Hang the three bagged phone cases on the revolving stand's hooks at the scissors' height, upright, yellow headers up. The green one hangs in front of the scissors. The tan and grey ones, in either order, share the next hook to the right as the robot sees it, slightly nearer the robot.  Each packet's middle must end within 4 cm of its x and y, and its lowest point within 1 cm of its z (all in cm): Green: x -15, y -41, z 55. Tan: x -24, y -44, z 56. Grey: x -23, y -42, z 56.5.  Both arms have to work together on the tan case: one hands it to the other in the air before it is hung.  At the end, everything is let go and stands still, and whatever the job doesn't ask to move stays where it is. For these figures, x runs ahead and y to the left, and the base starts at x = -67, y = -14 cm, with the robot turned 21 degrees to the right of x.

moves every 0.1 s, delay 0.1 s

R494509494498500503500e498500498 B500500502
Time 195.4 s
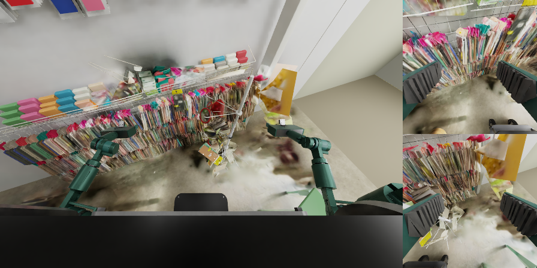C559 R615681379501564577600499499080e616635250 L381684377500566575600497502080e379635250 E500560

R475529478491500511500e490501493
R450554454483501521500e481502485
R424567431477502530500e474502478
R401566411472503538500e467501473
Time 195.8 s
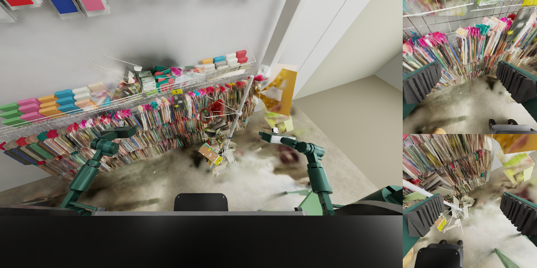C559 R600697364486575564598521496080e611636245 L381684377500566575600497502080e379635250 E500560

R387549402470503542500e464498472
R380525401470504543500e463496472
R382500406471505543500e462493472
R398481421475505540500e466491476
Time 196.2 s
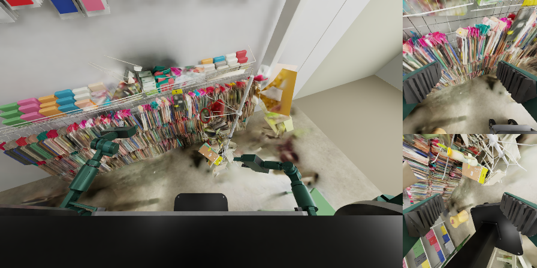C559 R552715322440574531568568470080e596635233 L381684377500566575600497502080e379635250 E500560

R418471441480506534500e471491480
R440470460486505526500e477492485
R467480479492503515500e486495492
R487491495497502506500e494498498
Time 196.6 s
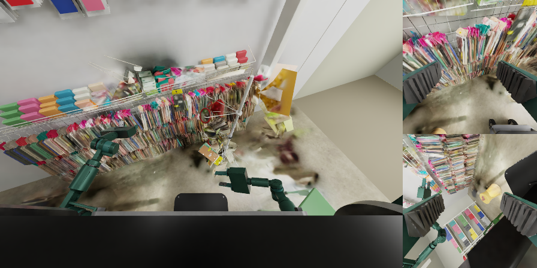C559 R519705297413546519530578445080e585632225 L381684377500566575600497502080e379635250 E500560

R497498501
R500499502
R500499503
R500499503
R500498503
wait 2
L501503498499501501500e499500500
L505514492497502504500e498500498
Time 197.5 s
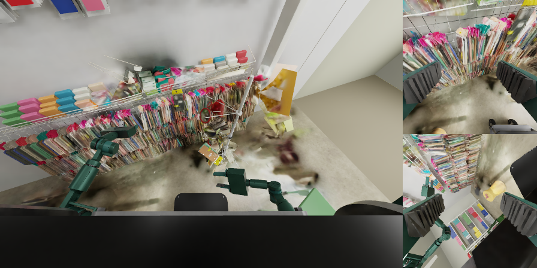C559 R517704296412544519527578444080e584631224 L381684377500566575600497502080e379635249 E500560

L508529482494504509500e496499495
L510542472491507514500e494499493
L510548464490509517500e493498492
L509554455490511521500e491498489
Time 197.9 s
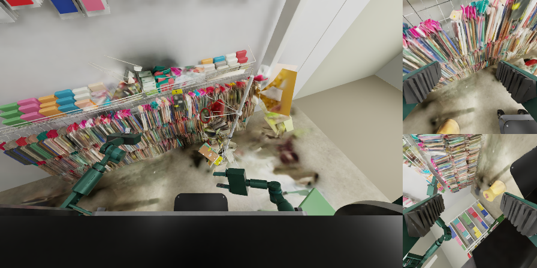C559 R517704296412544519527578444080e584631224 L386697368495573568599512494080e377635247 E500560

L507554449490514524500e491497488
L506553443491518526500e490497487
L505549440494520526500e490496486
L506545437496523526500e490496485
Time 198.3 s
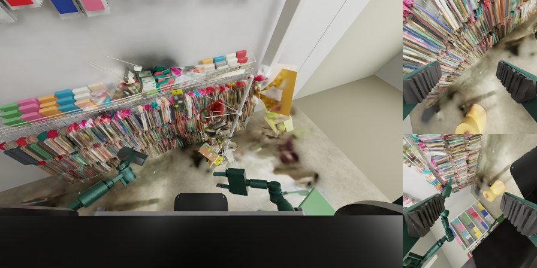C559 R517704296412544519527578444080e584631224 L389720346482578561585543469080e374634242 E500560

L506539437497526524500e491496485
L508534435498528521500e491495484
L510530434499529517500e491495484
L511525437499529514500e493495486
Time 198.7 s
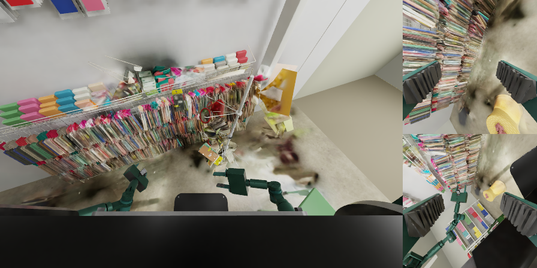C559 R517704296412544519527578444080e584631224 L392737318481573566548565441080e370632236 E500560

L511522438499528512500e494495487
L509518444499524508500e495496489
L508514452498520505500e495496490
L505510463498515504500e496497492
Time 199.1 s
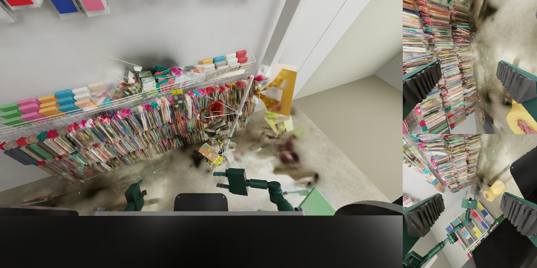C559 R517704296412544519527578444080e584631224 L397746293496572569512569429080e367630231 E500560

L502505479499509502500e498498496
L501501492500503500500e499499498
L500500498
hold
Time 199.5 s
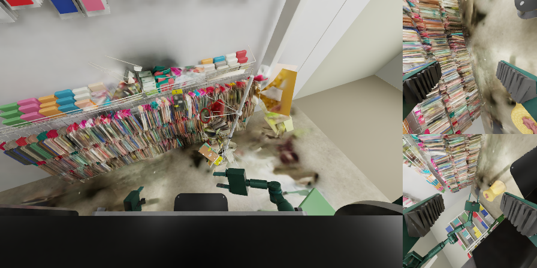C559 R517704296412544519527578444080e584631224 L398748284502573568502568427080e366629229 E500560

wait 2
B501498494
B502496489
B503494483
B504493481
B504493480
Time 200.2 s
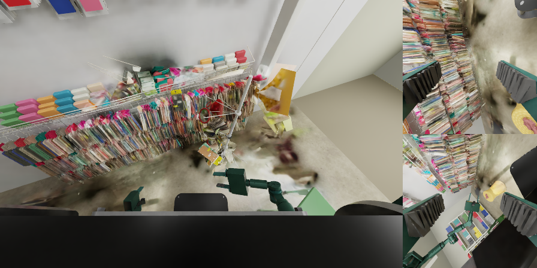C559 R518704296412544520526578444080e584631224 L398748285502573568502568427080e367629229 E500560

B504493480
B504493480
B505492479
B505492479
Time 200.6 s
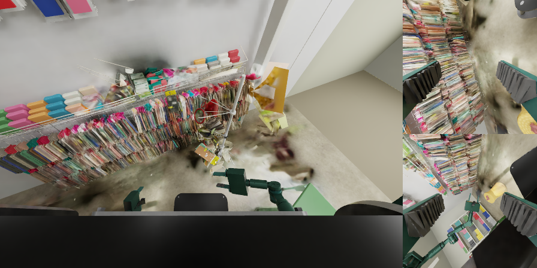C559 R522705295412544519527578444080e589632223 L402749283502573568502568427080e371631227 E500560

B505492480
B505492480
B505493480
B504493479
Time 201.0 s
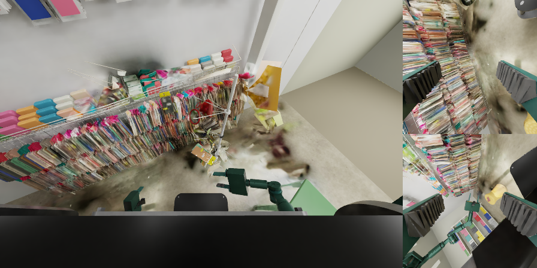C559 R522708297412544519527578444080e588635225 L402752285502573568503568427080e371633229 E500560

B504493479
B504492479
B505492479
B505492480
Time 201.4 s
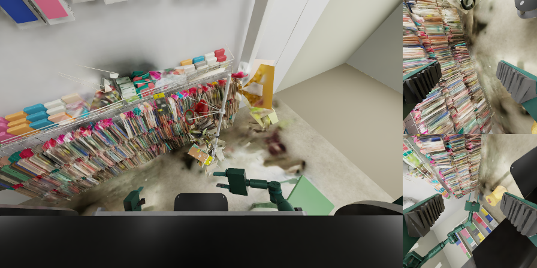C559 R523707295412544519527578444080e589634223 L403751283502573568502568427080e372632227 E500560

B505493480
B504493480
B504493480
B504493479
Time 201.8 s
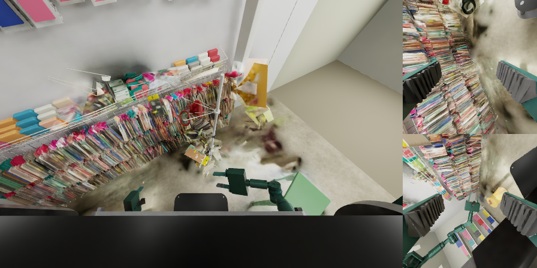C559 R520702293412544519527578444080e586629221 L400746281502573568502568427080e369628226 E500560

B505492479
B505492479
B505492479
B505493480
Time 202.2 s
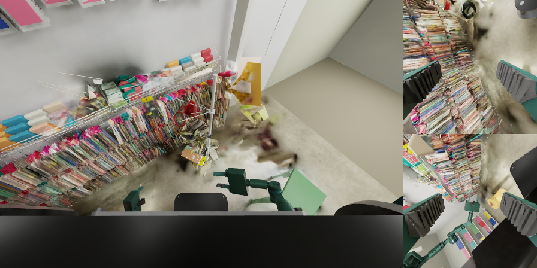C559 R520705297412544519526578444080e586632225 L400750285502573568502568427080e369631229 E500560

B505493480
B504493480
B504493480
B504493479
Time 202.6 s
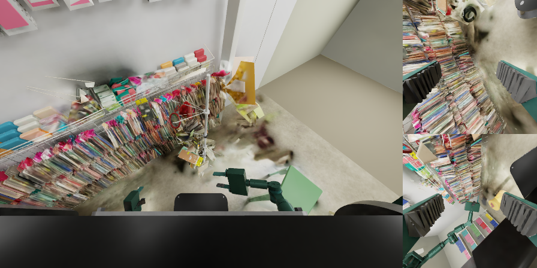C559 R518708295412544519526578444080e584635223 L398752283502573568502568427080e367633227 E500560

B505493479
B505493479
B505492479
B505492480
